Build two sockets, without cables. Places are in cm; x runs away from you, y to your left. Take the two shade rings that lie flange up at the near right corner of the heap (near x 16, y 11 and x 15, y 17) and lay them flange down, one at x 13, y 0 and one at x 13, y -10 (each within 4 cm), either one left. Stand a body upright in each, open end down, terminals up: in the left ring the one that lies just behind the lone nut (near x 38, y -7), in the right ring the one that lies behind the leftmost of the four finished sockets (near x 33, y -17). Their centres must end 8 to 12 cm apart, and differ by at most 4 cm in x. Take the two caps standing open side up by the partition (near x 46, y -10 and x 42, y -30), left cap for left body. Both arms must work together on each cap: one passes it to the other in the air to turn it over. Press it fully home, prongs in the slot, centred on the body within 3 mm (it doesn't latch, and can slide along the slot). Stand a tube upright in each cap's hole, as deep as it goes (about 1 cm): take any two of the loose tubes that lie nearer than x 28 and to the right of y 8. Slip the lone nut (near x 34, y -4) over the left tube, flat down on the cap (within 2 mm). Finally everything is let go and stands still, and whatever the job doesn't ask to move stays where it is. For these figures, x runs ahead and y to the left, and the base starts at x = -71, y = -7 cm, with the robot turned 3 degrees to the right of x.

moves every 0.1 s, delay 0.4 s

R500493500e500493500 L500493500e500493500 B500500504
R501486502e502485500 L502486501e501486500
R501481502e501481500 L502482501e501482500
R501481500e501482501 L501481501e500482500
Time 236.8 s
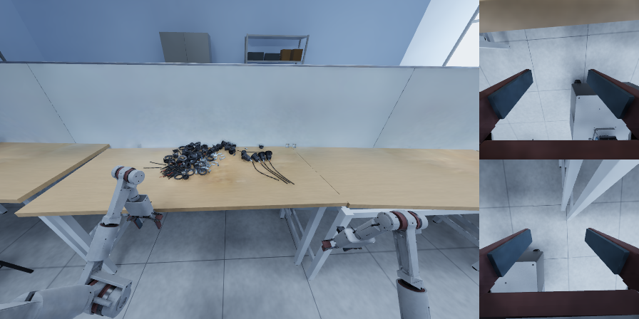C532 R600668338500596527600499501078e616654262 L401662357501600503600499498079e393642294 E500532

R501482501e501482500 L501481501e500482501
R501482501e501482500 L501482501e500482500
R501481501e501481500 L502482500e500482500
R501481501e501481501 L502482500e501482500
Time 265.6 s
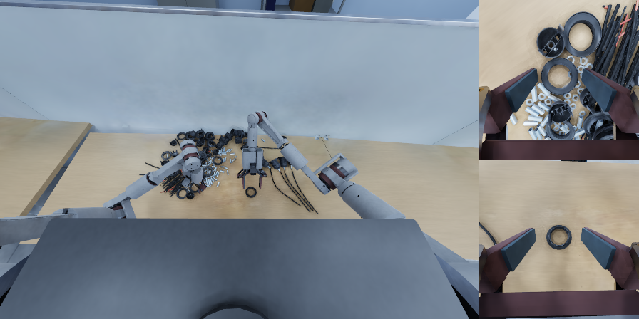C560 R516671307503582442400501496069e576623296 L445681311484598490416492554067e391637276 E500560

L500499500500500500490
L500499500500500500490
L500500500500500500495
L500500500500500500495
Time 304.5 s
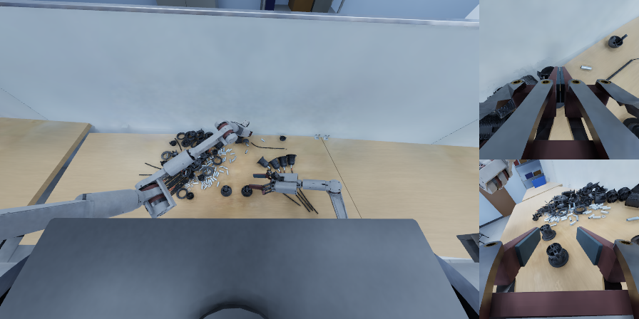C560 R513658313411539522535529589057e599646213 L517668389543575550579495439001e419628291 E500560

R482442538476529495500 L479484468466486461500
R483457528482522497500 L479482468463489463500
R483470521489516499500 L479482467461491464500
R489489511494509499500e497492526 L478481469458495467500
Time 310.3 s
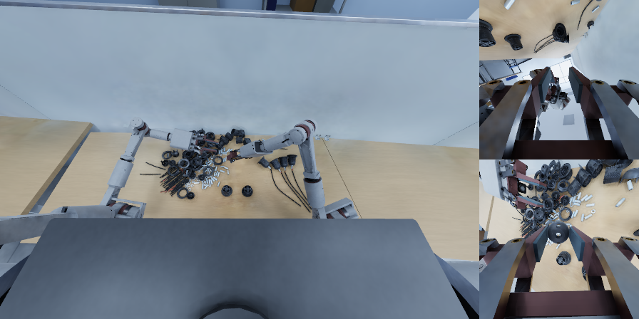C560 R493642330446581523582545535035e577640268 L472643348596522485522466591029e385635275 E500560

R499509477498469484490 L451505527510502546500
R498509476496469485490 L455504524509502543500
R498509477495471487490 L468503517506502531500
R498509478494471489490 L480502512503501520500e515487516
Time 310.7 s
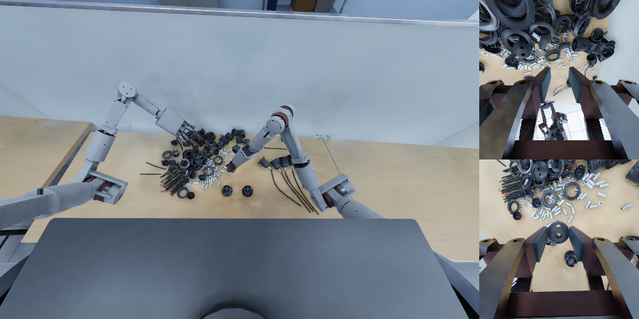C560 R493646320465594506569521569035e575631284 L450648359557582490546479587029e373618294 E500560

R497511484495478492490 L490500507501500509500e510496507
R496511489496486495490
R497509493498493497490
R497506497
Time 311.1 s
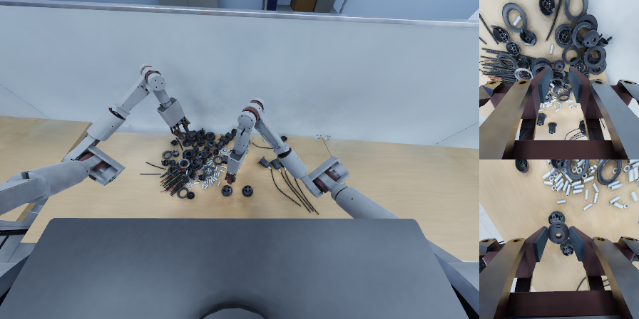C560 R492651309487598489534515593035e568623293 L433650368506600499554498584029e375604308 E500560

R498503499
Re503498503
Re503498504
hold
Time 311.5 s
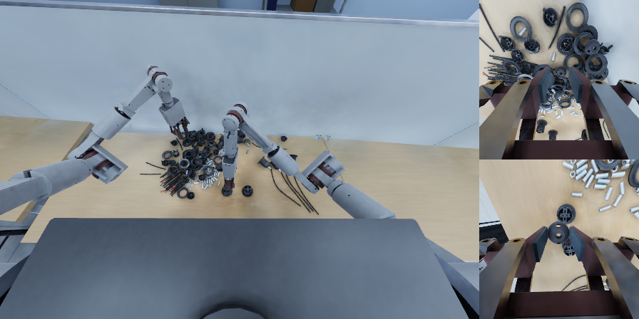C560 R491655305496598482518518597035e564620295 L431651369500600500554500584029e377603310 E500560

hold
hold
R497506500
R493513500
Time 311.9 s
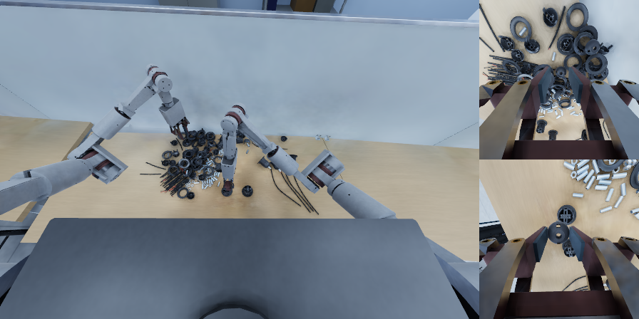C560 R491655305497598483517518597035e564620296 L431651369500600500554500584029e377603310 E500560

R490518499500501501490
R489520499
R493518501
R497515503500501501490
R499508503
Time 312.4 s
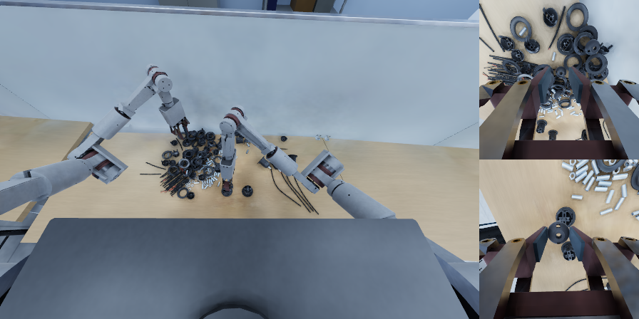C560 R489659305496598483518518597035e564620295 L431651369500600500554500584029e377603310 E500560

R501503503
R500501502e502496505
Re502497505
hold
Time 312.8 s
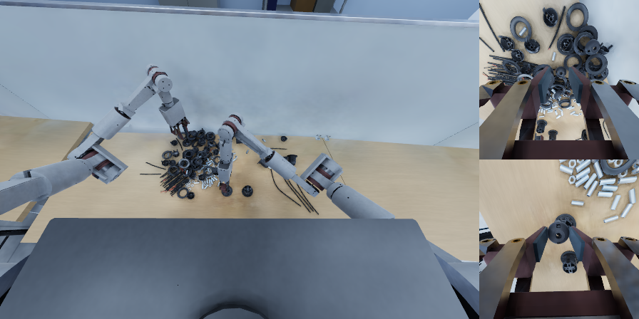C560 R486665306494598483519518597035e564622293 L431651369500600500554500584029e377603310 E500560

hold
hold
R500502501499499500509
R500504502
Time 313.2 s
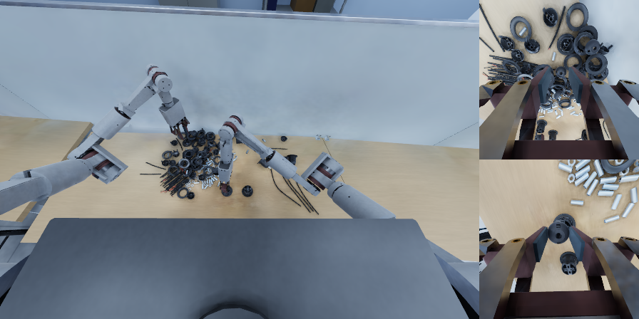C560 R486666306494598483518518597035e565622294 L431651369500600500554500584029e377603310 E500560

R500504503
R500503503
R500503502
R500502502
R500501503
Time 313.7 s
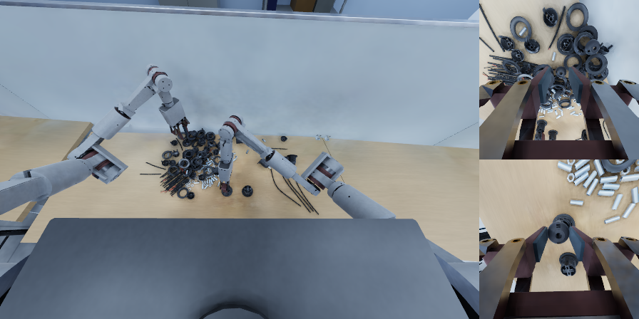C560 R486667307494598482518519597035e565621294 L431651369500600500554500584029e377603310 E500560

R501501503
R501502502
R500504500
R500504499
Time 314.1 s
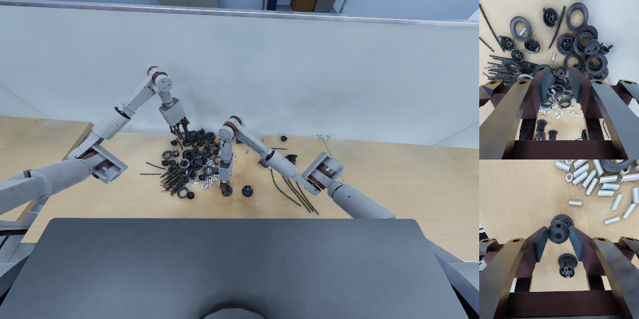C560 R486668308494598482518519597035e566621294 L431651369500600500554500584029e377603310 E500560

R501503500
hold
hold
hold
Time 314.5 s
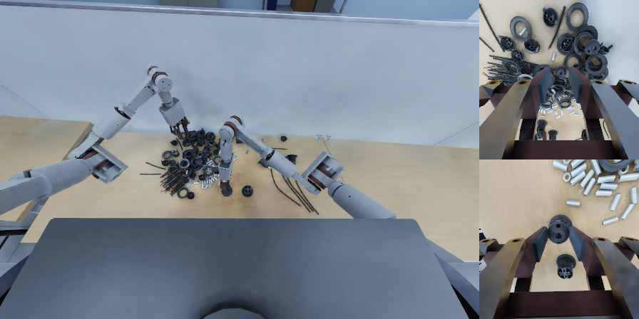C560 R486669308494598482518519597035e566621295 L431651369500600500554500584029e377603310 E500560

hold
R499500500500500499514
R500500500500500499508
hold
hold
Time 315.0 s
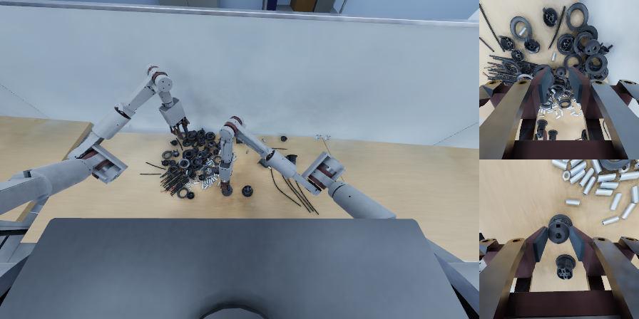C560 R486670309494598482518519597035e566622294 L431651369500600500554500584029e377603310 E500560

hold
hold
R499492498
R498484496
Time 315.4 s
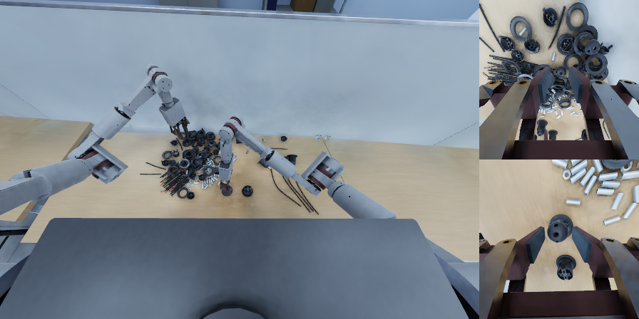C560 R486670308495598482518519597044e566621294 L431651369500600500554500584029e377603310 E500560

R498486498500500501479
R499492499500500501479
R501498500500500500476
R501501501500500500489
R501504500500500500494
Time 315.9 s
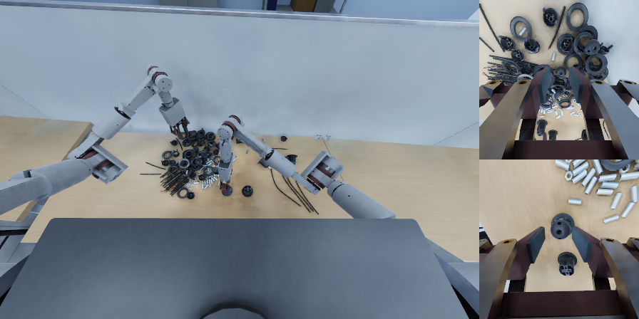C560 R486667307495598482518519597040e565621295 L431651369500600500554500584029e377603310 E500560

R501505499
R500504499
R500504500
R500502500
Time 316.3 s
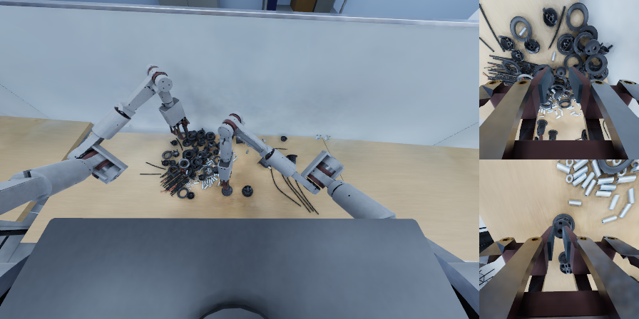C560 R486666307495598482518519597013e565621295 L431651369500600500554500584029e377603310 E500560

hold
R499494501500500500509
R498488501500500500509
R496487504500500500538
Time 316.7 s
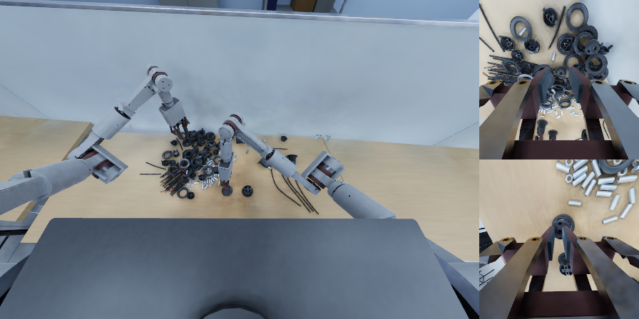C560 R486667307494598482518519597013e565621295 L431651369500600500554500584029e377603310 E500560

R494489507500500500533
R494491507500500500522
R495492506501500500505
R497495503
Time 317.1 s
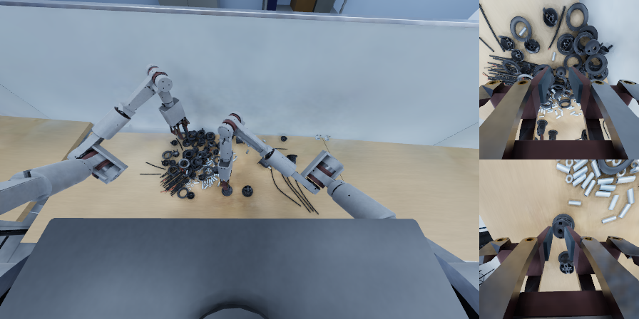C560 R485665308495598482518519597025e565620296 L431651369500600500554500584029e377603310 E500560

R499498501
hold
hold
R504491504501503499500
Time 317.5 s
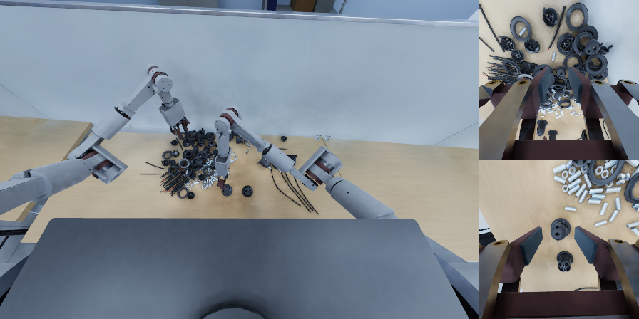C560 R483662310495598483518518597052e562617297 L431651369500600500554500584029e377603310 E500560

R509483508502506498500
R522486521507514496500
R534492532512521493500
R543499540515526493500
R547503543517530494500
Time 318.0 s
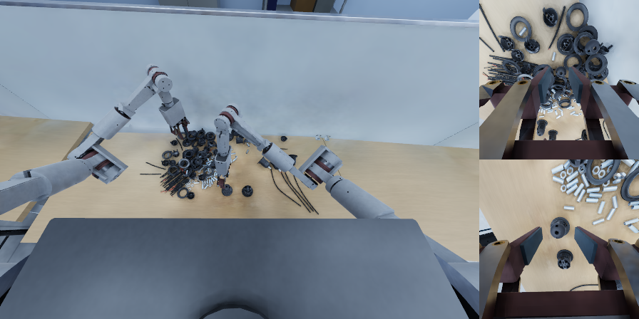C560 R484659311496599483521517596052e563617298 L431651369500600500554500584029e377603310 E500560

R550505544518531496500
R550505544519529498500e529516491
R551505544519529500500e530518486
R550505542519530502500
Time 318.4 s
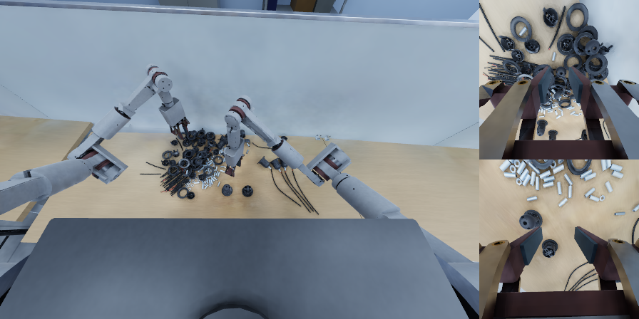C560 R499656326502600503553496585052e570617300 L431651369500600500554500584029e377603310 E500560

R550505543521529504500
R550505543521527505500
R551506542521526507500
R551505542522526508500
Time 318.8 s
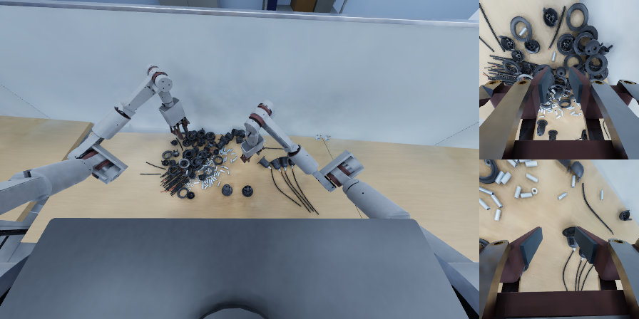C560 R520658345511595528584476548052e583623297 L431651369500600500554500584029e377603310 E500560

R550506541522524510500
R549506541522523511500
R541509532517517509500e519513474
R530511525513511507500e513510478
